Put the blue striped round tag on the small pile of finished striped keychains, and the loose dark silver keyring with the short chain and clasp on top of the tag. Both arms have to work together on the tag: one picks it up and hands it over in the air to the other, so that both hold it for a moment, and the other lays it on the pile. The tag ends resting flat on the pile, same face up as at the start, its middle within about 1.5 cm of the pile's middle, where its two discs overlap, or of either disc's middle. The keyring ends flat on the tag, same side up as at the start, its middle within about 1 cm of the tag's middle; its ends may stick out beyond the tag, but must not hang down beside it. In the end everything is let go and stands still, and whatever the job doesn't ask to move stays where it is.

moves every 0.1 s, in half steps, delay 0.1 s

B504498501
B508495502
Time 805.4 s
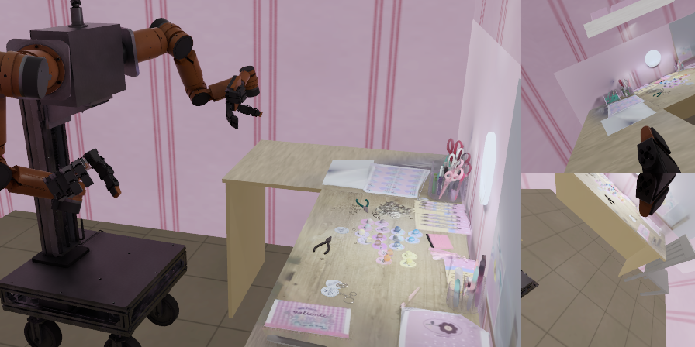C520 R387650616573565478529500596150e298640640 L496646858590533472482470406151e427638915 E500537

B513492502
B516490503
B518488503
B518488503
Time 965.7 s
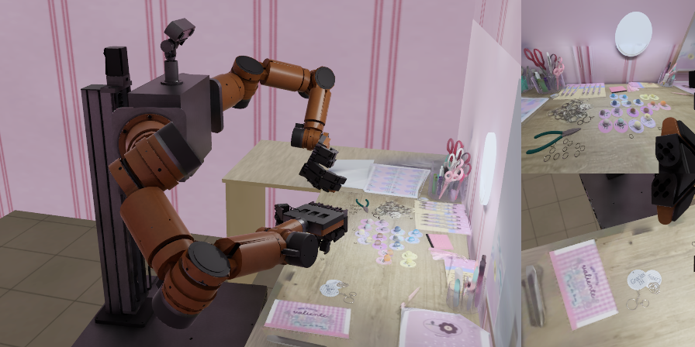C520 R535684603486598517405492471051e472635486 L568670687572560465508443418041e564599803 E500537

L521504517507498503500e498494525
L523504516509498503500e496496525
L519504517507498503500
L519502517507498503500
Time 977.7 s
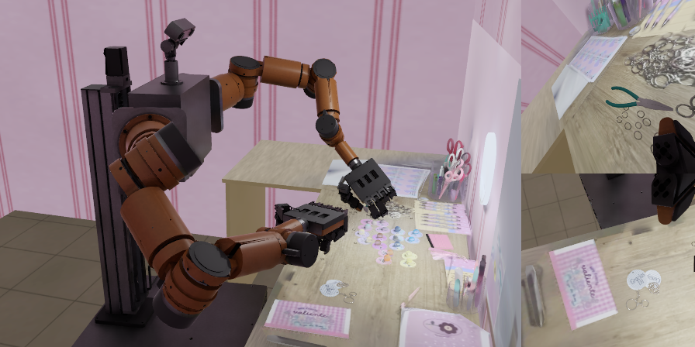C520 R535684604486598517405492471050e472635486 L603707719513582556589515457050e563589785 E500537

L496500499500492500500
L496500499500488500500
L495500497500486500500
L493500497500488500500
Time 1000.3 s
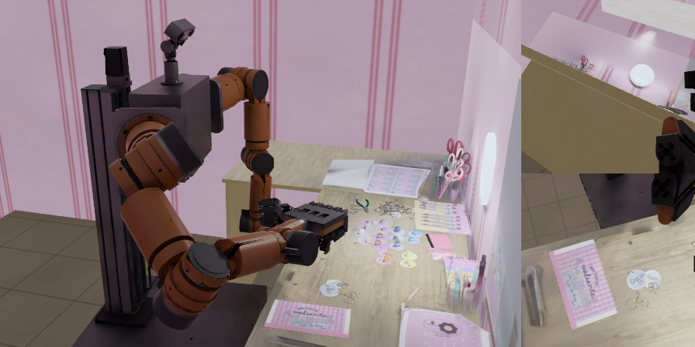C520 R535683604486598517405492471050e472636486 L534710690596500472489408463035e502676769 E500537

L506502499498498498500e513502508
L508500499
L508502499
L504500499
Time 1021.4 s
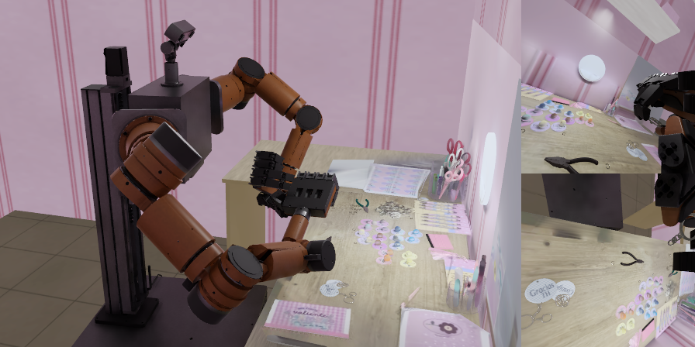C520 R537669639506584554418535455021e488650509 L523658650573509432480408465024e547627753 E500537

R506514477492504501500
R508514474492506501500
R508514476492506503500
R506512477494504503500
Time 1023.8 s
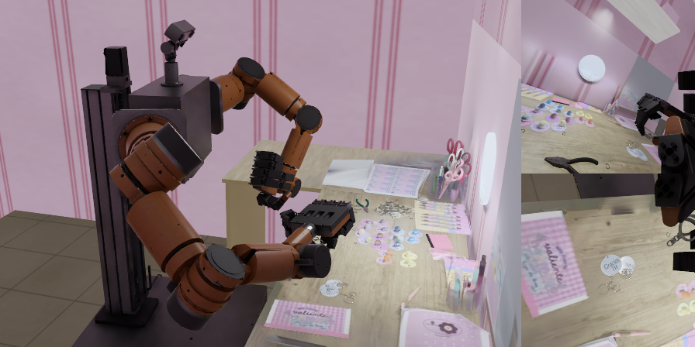C520 R546685611506597525407515465020e479640492 L523658650573509432480408465024e547627753 E500537

R506516477494504501500
R507516479494504501500
R507518479494504503500
R507518479494504503500
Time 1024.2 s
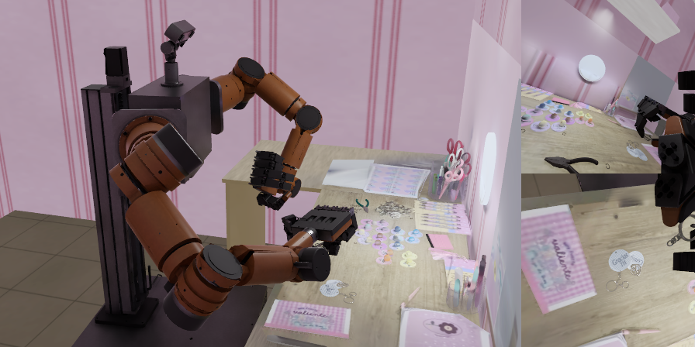C520 R547688606506598521406513467020e477639491 L523658650573509432480408465024e547627753 E500537

R504512485
R504512487498500500500
R504516487498500500500
R504516487498502500500
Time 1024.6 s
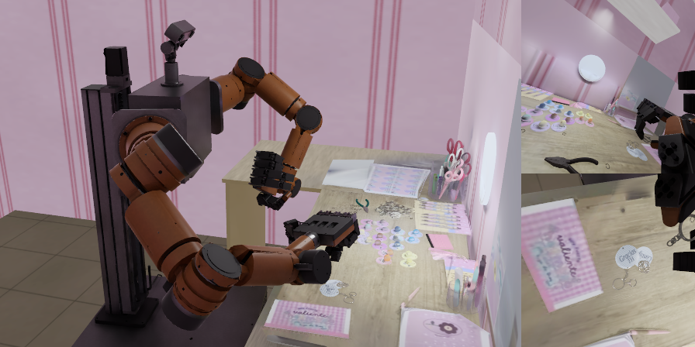C520 R548691603505598518406511468020e477638490 L523658650573509432480408465024e547627753 E500537

R502516489
R503514491
R503514491498500500500
R503512491
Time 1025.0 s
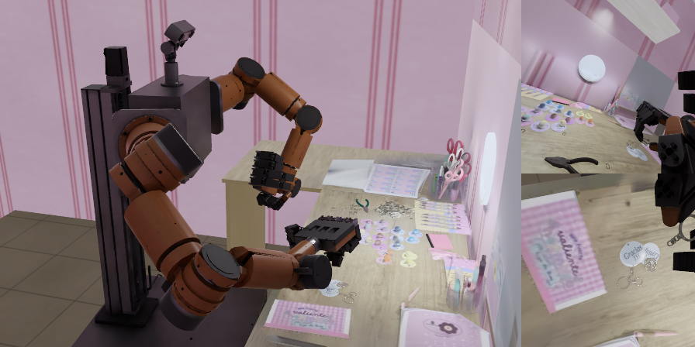C520 R549694600505598517406511469020e477639490 L523658650573509432480408465024e547627753 E500537

R503510491
R503508493498502500500
R501508496
R500508498
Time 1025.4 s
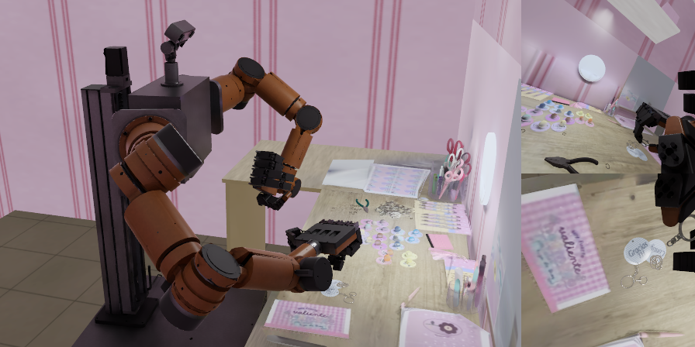C520 R549696599505599516405510469020e477639490 L523658650573509432480408465024e547627753 E500537

R501508496
R501508496
R502508498
R500506498
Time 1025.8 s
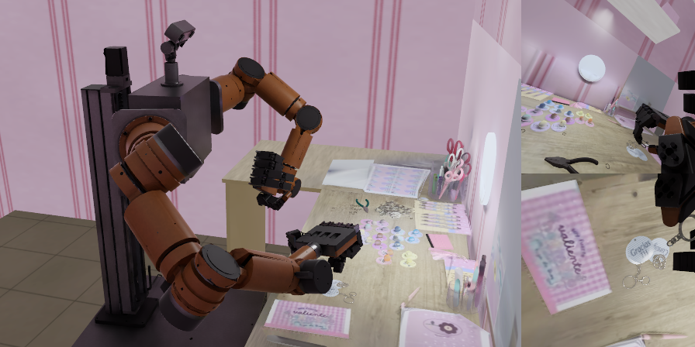C520 R549697598505599516405510470020e476639490 L523658650573509432480408465024e547627753 E500537

R500504498
R500506498
R502506498
R502506498
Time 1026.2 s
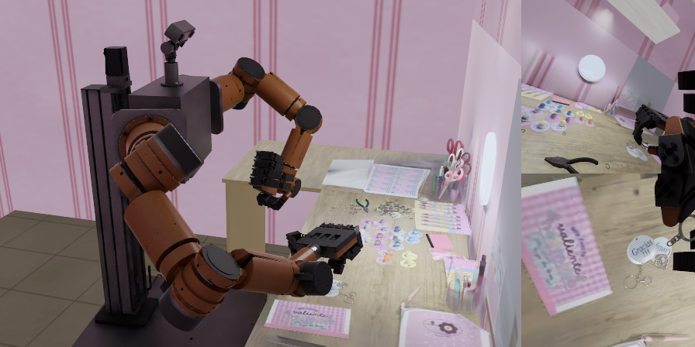C520 R549698598505599516405510470020e476639490 L523658650573509432480408465024e547627753 E500537

R500504498
R500504498
R500506498
R502506498
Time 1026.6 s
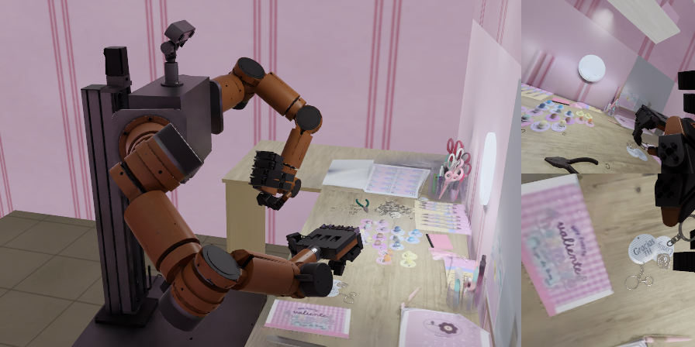C520 R550699597505599516405510470020e476639491 L523658650573509432480408465024e547627753 E500537

R502506498
R500504498
R500504498
hold
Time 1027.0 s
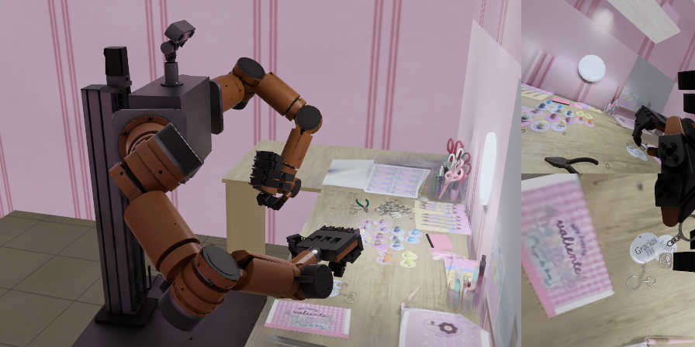C520 R550700597505599516405510470020e476640491 L523658650573509432480408465024e547627753 E500537

hold
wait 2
R501506492502504500500
R504510485502510502500
R504512485503510504500
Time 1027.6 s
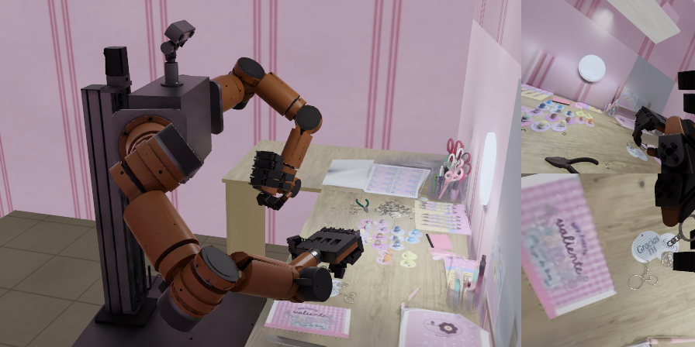C520 R550701596506598516405510472020e475640491 L523658650573509433480408465024e547627753 E500537

R502510488502508502500
R502508488502508502500
R501506494
R501506496500504500500
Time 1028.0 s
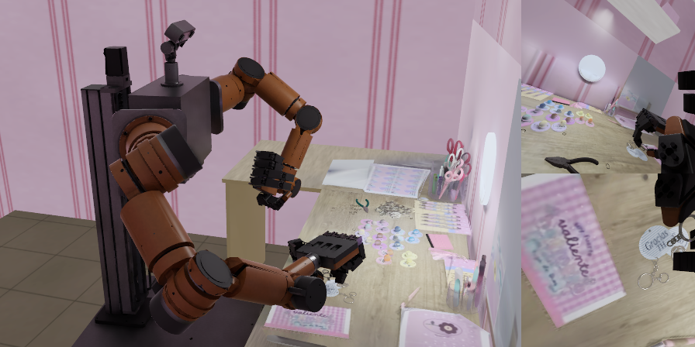C520 R551702593505598518403509478020e472643490 L523658650573509433480408465024e547627753 E500537

R503506493500506500500
R501508492502506502500
R501508492
R501508494500504502500
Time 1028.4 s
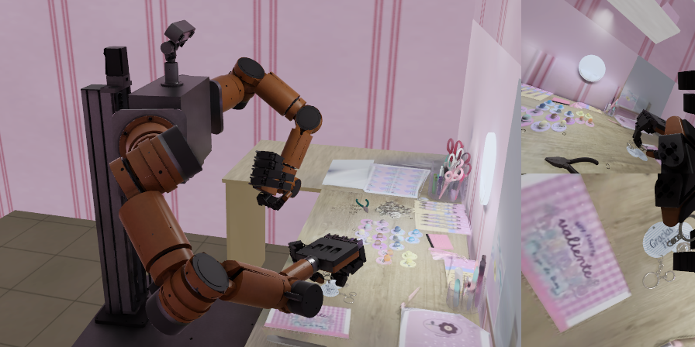C520 R551704592506598518402509481020e470644490 L523658650573509433480408465024e547627753 E500537

R501506494500506500500
R501504496
R501506496500502502500
R501506496500504502500
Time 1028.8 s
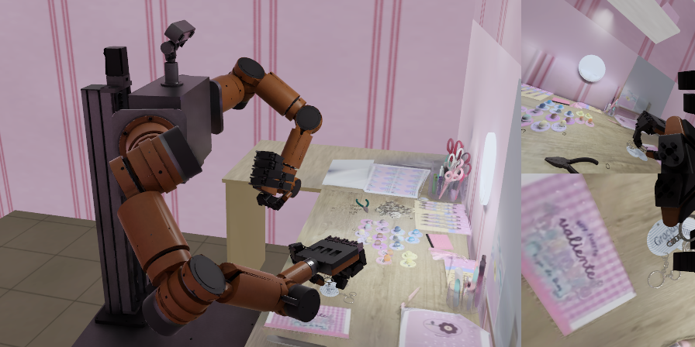C520 R552705590506598518402509484020e469645490 L523658650573509433480408465024e547627753 E500537

R501504496
R500504498
R500504500
R500506500
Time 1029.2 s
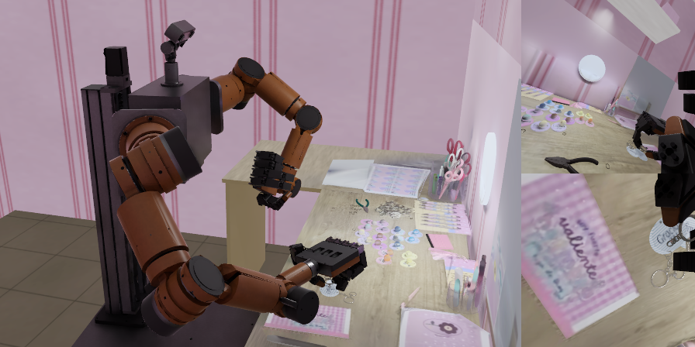C520 R552705590506598518401508486020e468646490 L523658650573509433480408465024e547627753 E500537

R500506500
R500506500
R500506500
R500506500
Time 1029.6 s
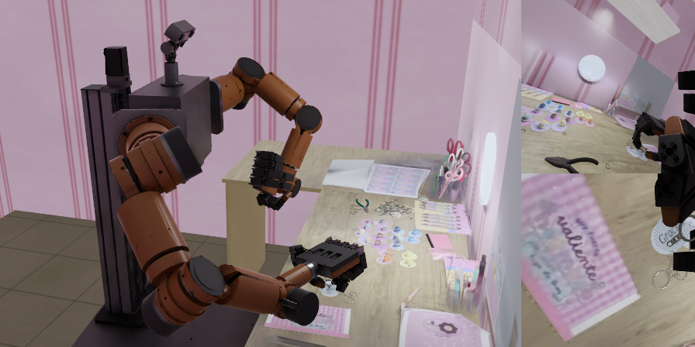C520 R552707590506598518401508486020e469646491 L523658650573509433480408465024e547627753 E500537

R500506500
R500506500
hold
hold
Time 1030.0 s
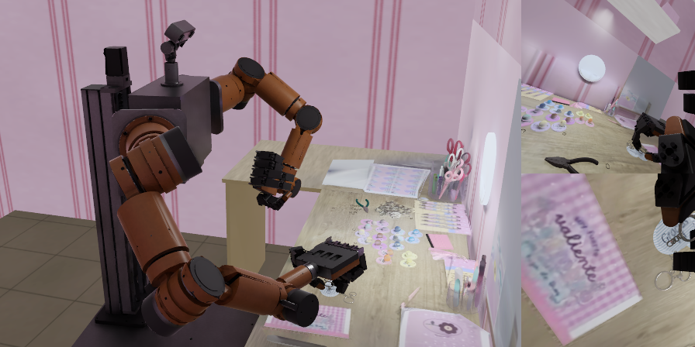C520 R552708590506598518401508486020e469647491 L523658650573509433480408465024e547627753 E500537

hold
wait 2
R498498500500500500509
R498498498502500498509
R497498496502502500512
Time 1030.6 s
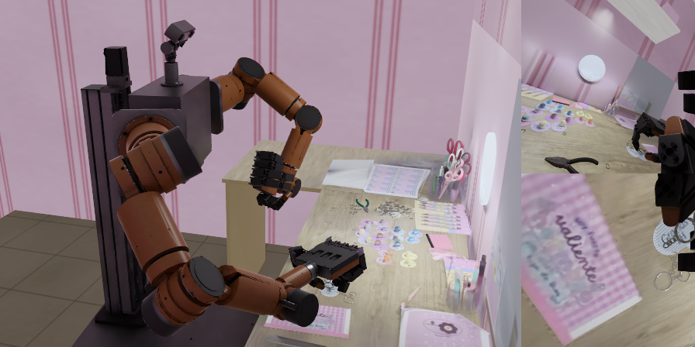C520 R552707590506598519401509486028e468647491 L523658650573509433480408465024e547627753 E500537

R496498499500502500509
hold
hold
R502484500
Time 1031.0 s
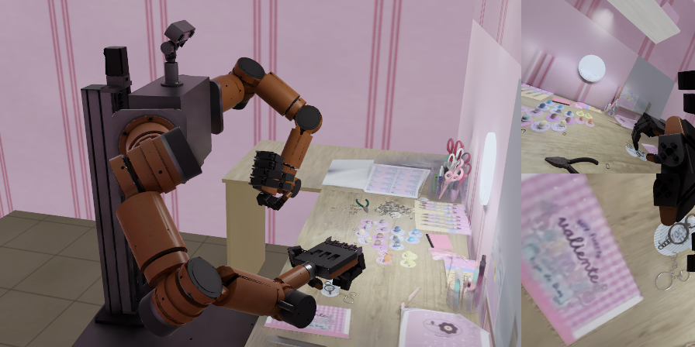C520 R551707590507598519401509487039e467647491 L523658650573509433480408465024e547627753 E500537

R502466500
R494450503500498502500
R489440508499496504500
R472440525499492508505
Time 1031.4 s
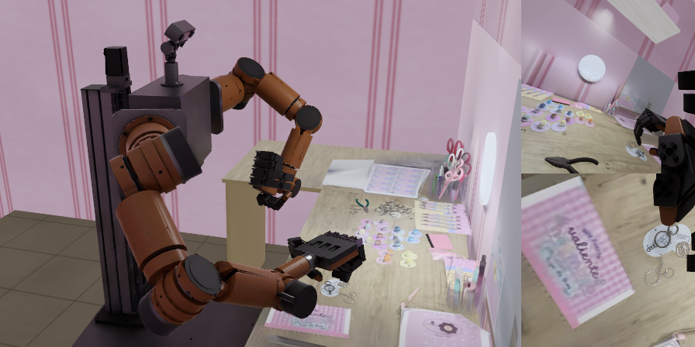C520 R550699590505598519401507486039e467643488 L523658650573509433480408465024e547627753 E500537

R454444542500486514505
R465464534500488510508
R483482517499494504506
R486488512
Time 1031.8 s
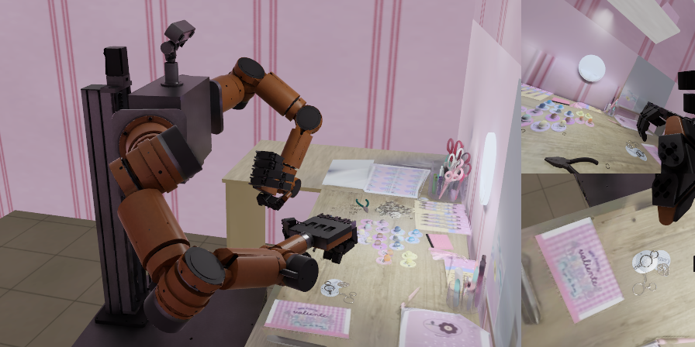C520 R543689597496598518402500478050e469638485 L523658650573509432480408465024e547627753 E500537

R488490512501498504500
R488492510501496504500
R491492508500496502500
R491492508
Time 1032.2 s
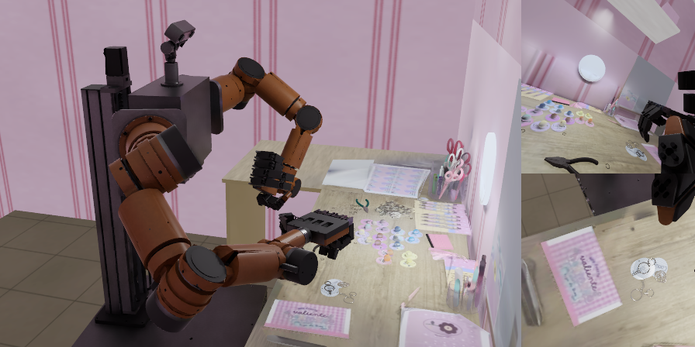C520 R540687599492598519403497476050e470637485 L523658650573509432480408465024e547627753 E500537

R491494508498498502500
R491494508
R495494505500498502500
R495496505
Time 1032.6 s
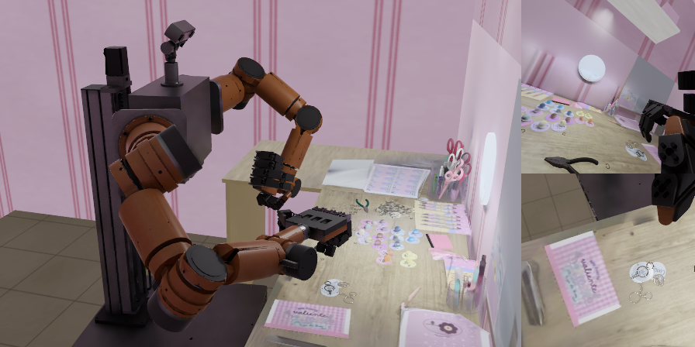C520 R539686600490598518403495475050e470637485 L523658650573509432480408465024e547627753 E500537

R497496505
R495496505500498502500
R495498505e508492499
R497498505
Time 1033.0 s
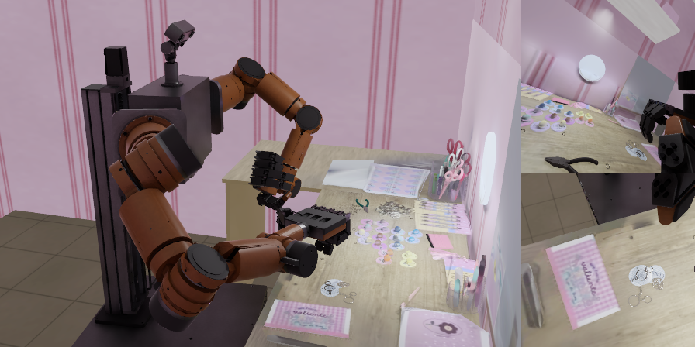C520 R538685601489598518404494474050e471636485 L523658650573509432480408465024e547627753 E500537

R495498505500498502500
R496498503
R498498500
R496498503
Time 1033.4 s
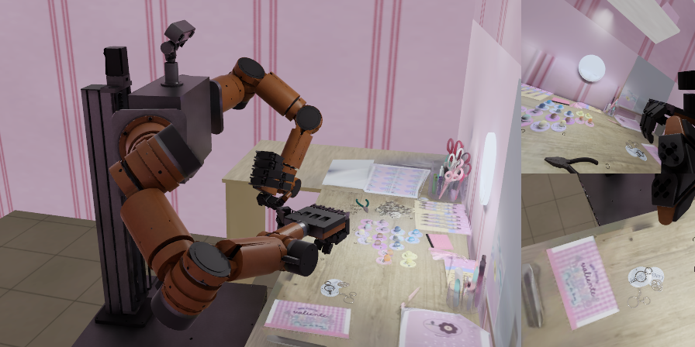C520 R537685602488598518404493473050e472635485 L523658650573509432480408465024e547627753 E500537

R497498505
R496498503500498502500
R496498503
R498496502
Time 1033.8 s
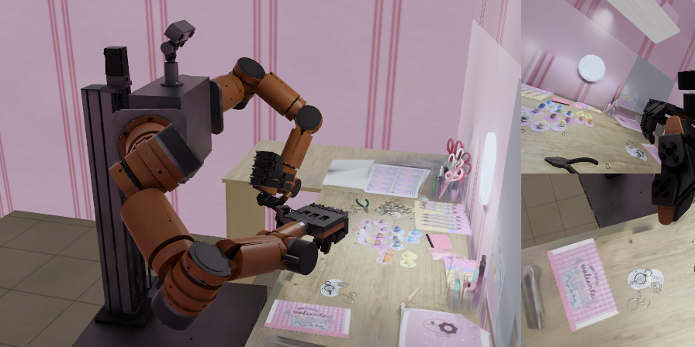C520 R536684603487597518404492472050e472635485 L523658650573509432480408465024e547627753 E500537

R496496503
R496498503
R496498503500498502500
hold
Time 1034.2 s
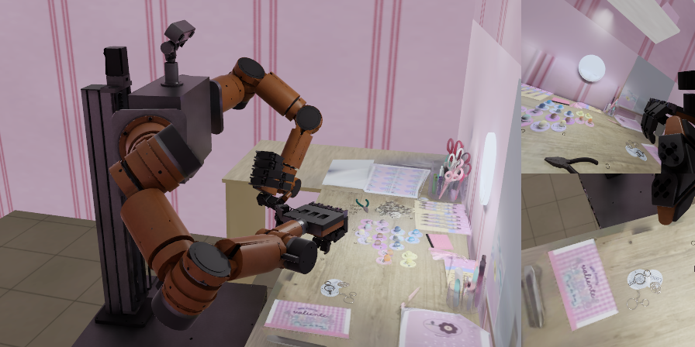C520 R535684603486597518404492472050e472635485 L523658650573509432480408465024e547627753 E500537

hold
hold
hold
hold
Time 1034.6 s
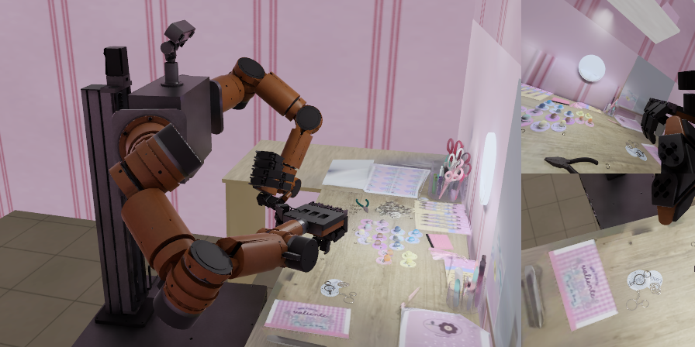C520 R535683603486597518405492471050e473634485 L523658650573509432480408465024e547627753 E500537

hold
hold
hold
hold
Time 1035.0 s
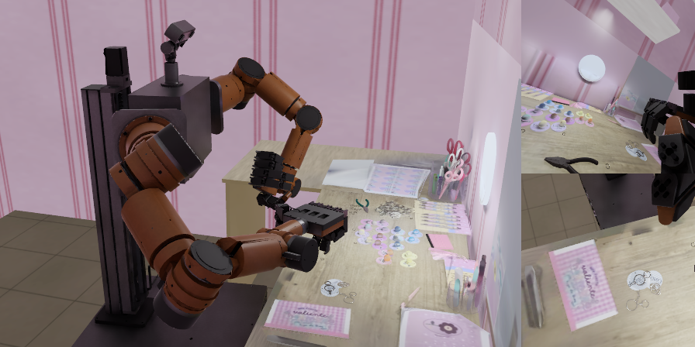C520 R535683603486597518405492471050e473634485 L523658650573509432480408465024e547627753 E500537

hold
hold
hold
hold
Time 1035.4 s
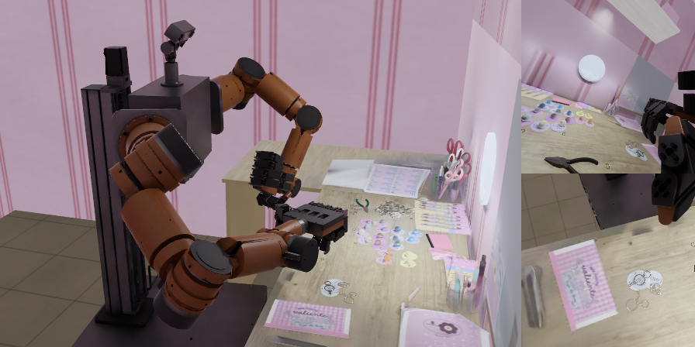C520 R535683603486597518405492471050e473634485 L523658650573509432480408465024e547627753 E500537

hold
hold
hold
hold
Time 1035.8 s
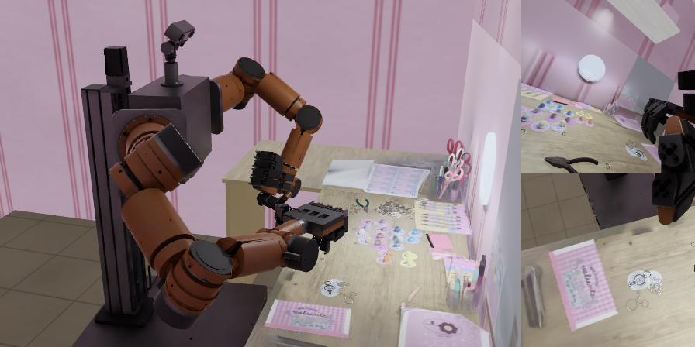C520 R535683603486597518405492471050e473634485 L523658650573509432480408465024e547627753 E500537

done
